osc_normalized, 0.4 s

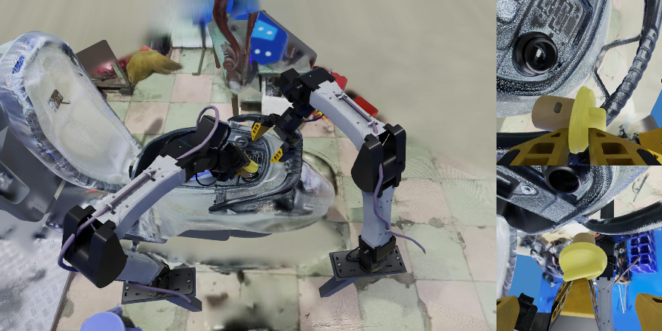R 301 -34 870, -29 67 -68, -88 -47 -9, 79. L 264 32 847, 26 -59 -76, 35 -68 64, 12. Camera -162 44 1563, 51 -3 -86, -10 -99 -2

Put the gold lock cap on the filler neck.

[-0.007, 0.034, -0.081, -0.022, 0.027, -0.006, -0.67, 0.000, 0.000, 0.000, 0.008, 0.000, -0.004, 1.00]
